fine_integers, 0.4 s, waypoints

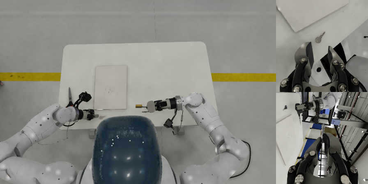R 368 -83 219, -19 98 -3, -17 0 99, 7. L 363 219 57, 20 -59 -78, -35 -79 50, 34. Camera 29 -18 1306, 36 -1 -93, 2 -100 2
36797,-8303,21859,3974,-22139,-21728,653,36253,21926,5672,24890,-3658,4038,3362

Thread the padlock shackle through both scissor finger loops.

36777,-8297,21848,3976,-22129,-21743,0,38263,25929,8118,26504,-2281,4577,4132
